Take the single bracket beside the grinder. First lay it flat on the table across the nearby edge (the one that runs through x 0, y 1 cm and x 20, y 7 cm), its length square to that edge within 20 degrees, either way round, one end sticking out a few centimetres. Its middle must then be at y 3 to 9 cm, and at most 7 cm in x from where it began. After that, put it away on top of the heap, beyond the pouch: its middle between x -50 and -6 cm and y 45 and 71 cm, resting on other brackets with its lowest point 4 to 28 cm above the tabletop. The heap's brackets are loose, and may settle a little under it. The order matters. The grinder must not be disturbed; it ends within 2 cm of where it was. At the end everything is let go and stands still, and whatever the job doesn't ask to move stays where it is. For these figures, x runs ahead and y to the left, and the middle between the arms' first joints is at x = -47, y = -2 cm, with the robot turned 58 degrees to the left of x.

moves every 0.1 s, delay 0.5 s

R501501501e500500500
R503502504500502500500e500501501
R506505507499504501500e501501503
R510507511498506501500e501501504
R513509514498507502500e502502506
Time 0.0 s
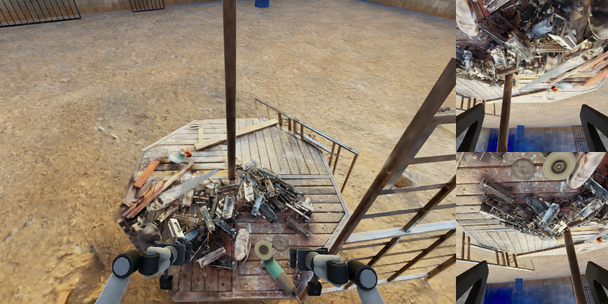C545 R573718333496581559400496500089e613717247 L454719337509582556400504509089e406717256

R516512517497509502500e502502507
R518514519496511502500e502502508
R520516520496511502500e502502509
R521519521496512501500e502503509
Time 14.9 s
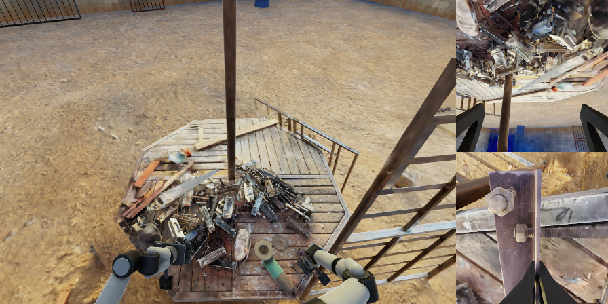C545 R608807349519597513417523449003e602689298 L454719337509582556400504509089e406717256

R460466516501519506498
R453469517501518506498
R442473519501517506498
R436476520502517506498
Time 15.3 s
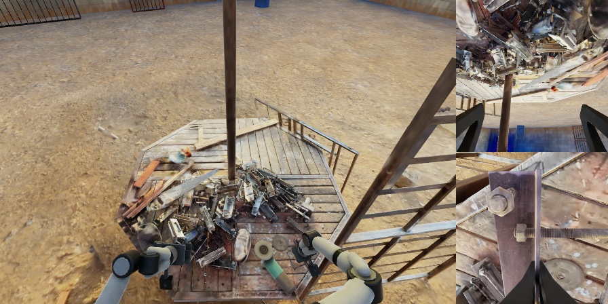C545 R596790356517598510404519479003e601682297 L454719337509582556400504509089e406717256

R430482518502515506498
R427487516501514505498
R427490515501514505498e484512520
R425490515501513506498e483516521
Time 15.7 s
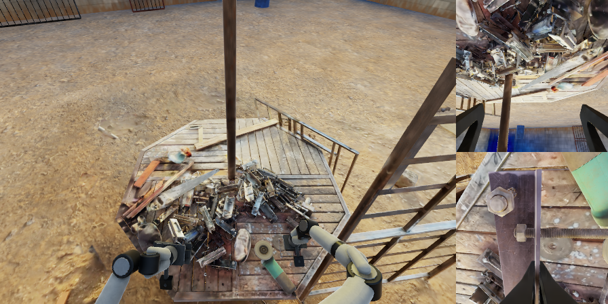C545 R580780363513599506401513508003e598678300 L454719337509582556400504509089e406717256

R425493512500513506498
R427496510499513505498
R424494511500513506498
R425492514501514506498
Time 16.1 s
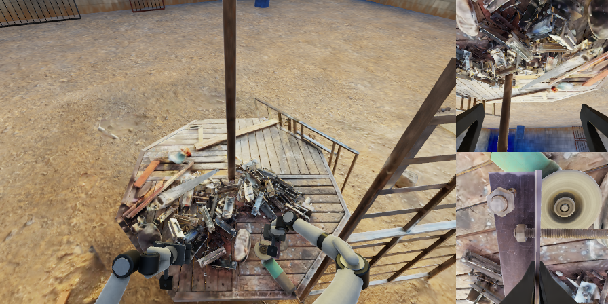C545 R554775371511599507406508532003e591680307 L454719337509582556400504509089e406717256

R426492513501514506498
R425493512501514506498e457524519
R425494511501512506498e453524516
R428497510501511506498
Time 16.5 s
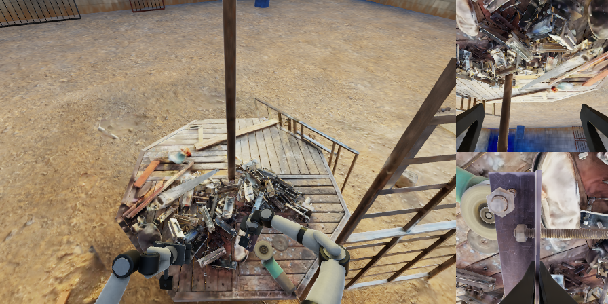C545 R526773378507600506414502552003e581686316 L454719337509582556400504509089e406717256

R439503507500508504498
R446505507500505504498
R454512506500503503498
R459517505
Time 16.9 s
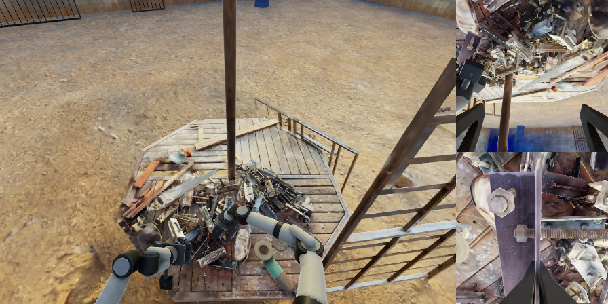C545 R499770386502600507428496570003e565693324 L454719337509582556400504509089e406717256

R460520503
R459521503501498503498
R464515500501498503498
R470510497500497503498
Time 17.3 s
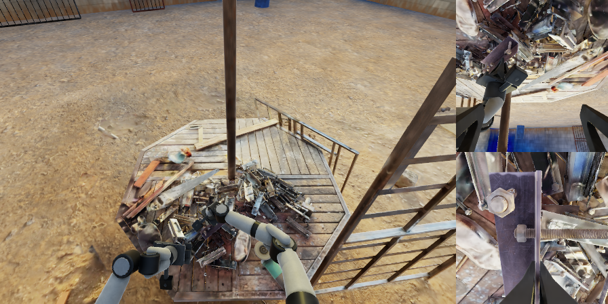C545 R481774391501600507437495577003e546700327 L454719337509582556400504509089e406717256

R479503497501497503498
R485500494500497502498e496504499
R491498498e502505501
R494496501
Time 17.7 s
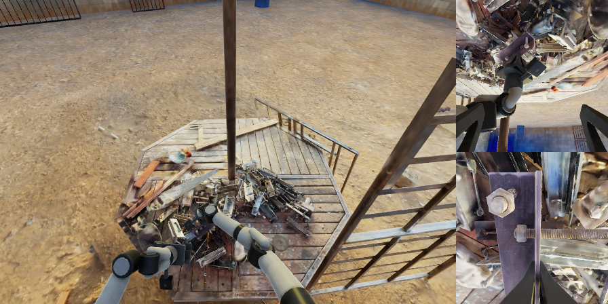C545 R471784394502600507439496579003e529703325 L454719337509582556400504509089e406717256

R496499499
R495498499
R497497502
R497497502
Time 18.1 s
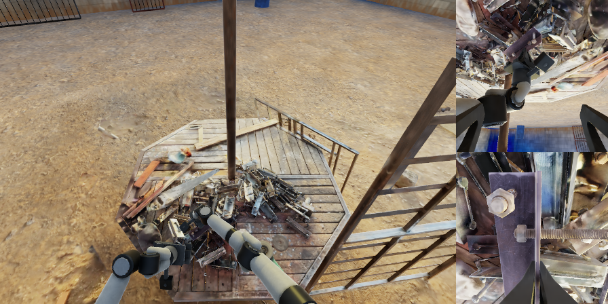C545 R467785393501600507437495577003e522704324 L454719337509582556400504509089e406717256

R497497502
R497497501
R497498499
R498499499
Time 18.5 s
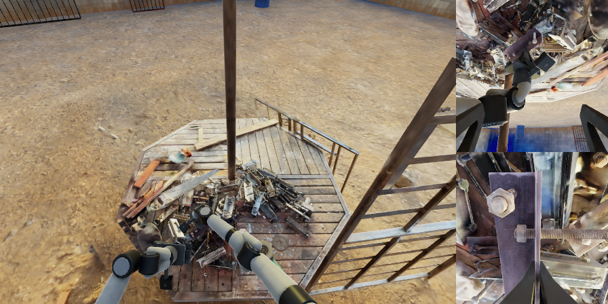C545 R466785393500600506437495577003e523705324 L454719337509582556400504509089e406717256

hold
hold
hold
R499504501
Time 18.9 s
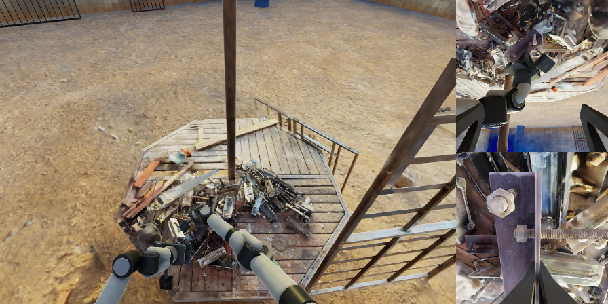C545 R466785394500600507437494577003e523704324 L454719337509582556400504509089e406717256

R499508503
R499514500
R500518497
R499516497
R497513496
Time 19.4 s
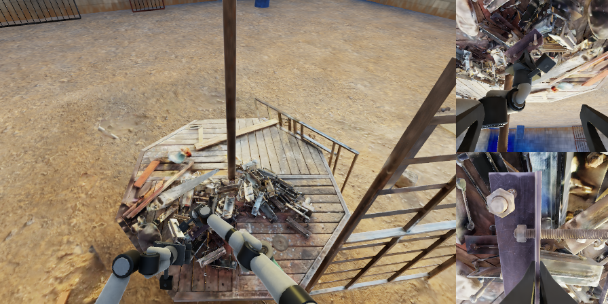C545 R466784394500600508436494577003e523705324 L454719337509582556400504509089e406717256

R495507495
R496503495
R498501498
R500501498
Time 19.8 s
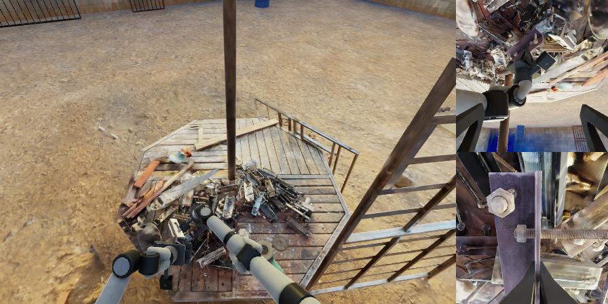C545 R466789396500600509436493577003e522711324 L454719337509582556400504509089e406717256

R500502497
R502501499
R504501501
R503501501
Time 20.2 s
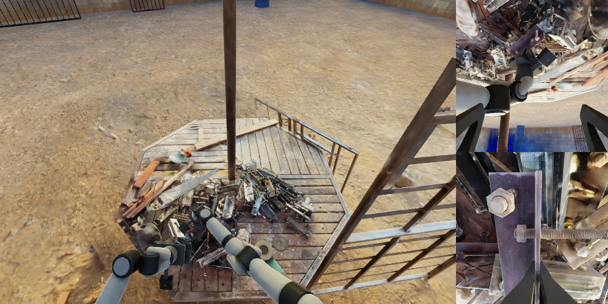C545 R465790396499600508436493577003e521714323 L454719337509582556400504509089e406717256

R502501500
hold
R501500500500500500538
R499499500500500500538
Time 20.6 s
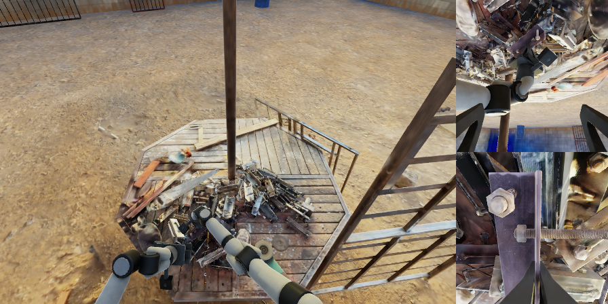C545 R464790395499600507436494576003e521714323 L454719337509582556400504509089e406717256

R500492500500500500528
R499486497499500500508
R504474500e521506504
R508469499e529515506
R516473492499501500540
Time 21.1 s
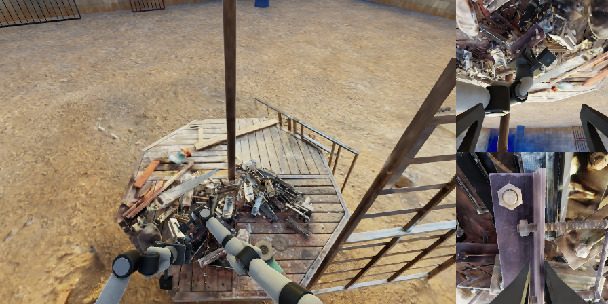C545 R465790395499600508436494576022e521714323 L454719337509582556400504509089e406717256

R524474490498501499540
R526471490499501499535
R525472488500501499516e537489508
R520483489499500499506e528483507
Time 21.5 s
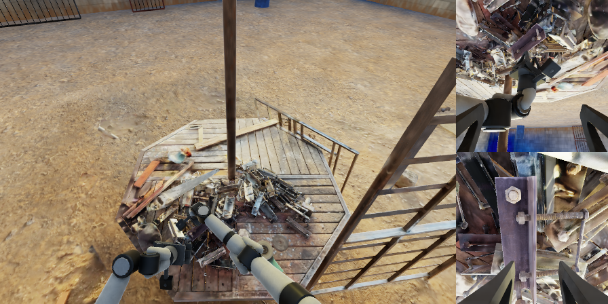C545 R461776395497600509435491575040e527713324 L454719337509582556400504509089e406717256

R518488497
R510496500
R504502497
R503504498
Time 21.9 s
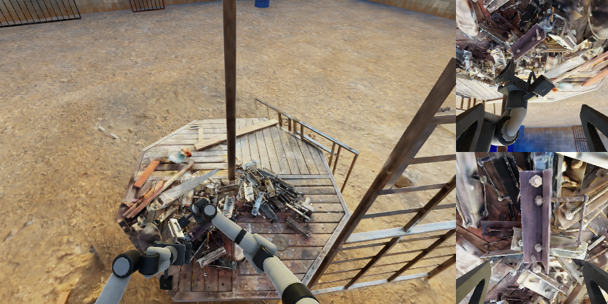C545 R468765390498600508435492576086e539716326 L454719337509582556400504509089e406717256

R503504498
R503504498
R502504498
R502504498
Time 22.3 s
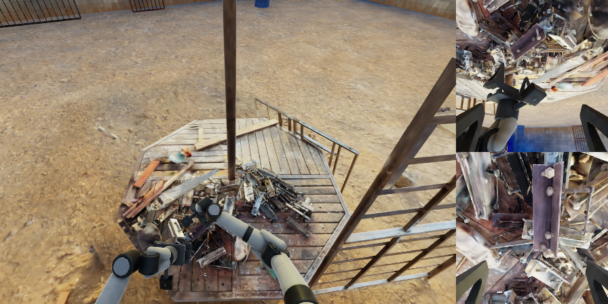C545 R472760388498600509436492576089e546712327 L454719337509582556400504509089e406717256

R501503499
R501502499
hold
hold
hold
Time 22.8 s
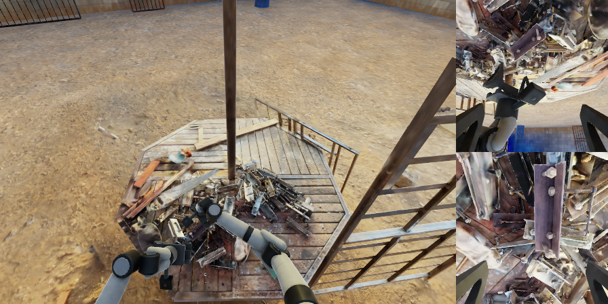C545 R473761388498600508435493576089e546712327 L454719337509582556400504509089e406717256

hold
hold
hold
hold
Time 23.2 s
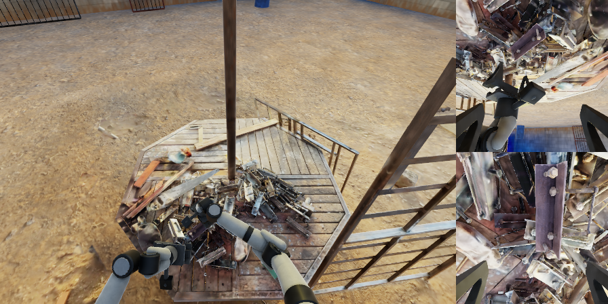C545 R473761388499600508435493576089e546712327 L454719337509582556400504509089e406717256

hold
hold
hold
hold
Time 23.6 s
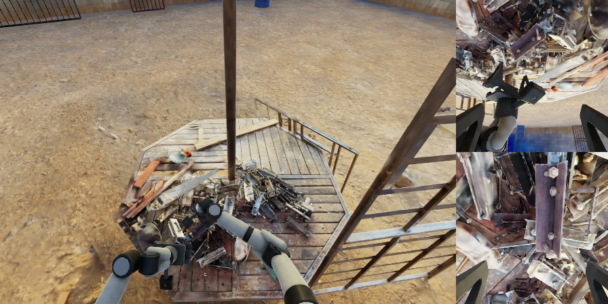C545 R473761388499600508436493576089e546712327 L454719337509582556400504509089e406717256

hold
hold
hold
hold
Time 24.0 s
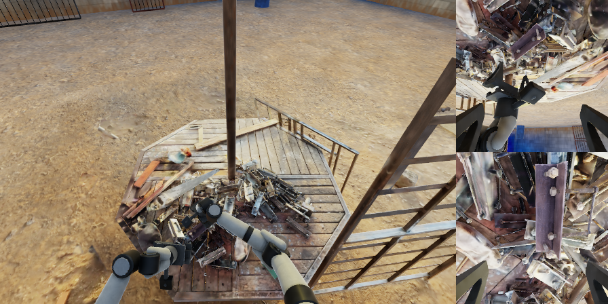C545 R473761388499600508435493576089e546712327 L454719337509582556400504509089e406717256

done
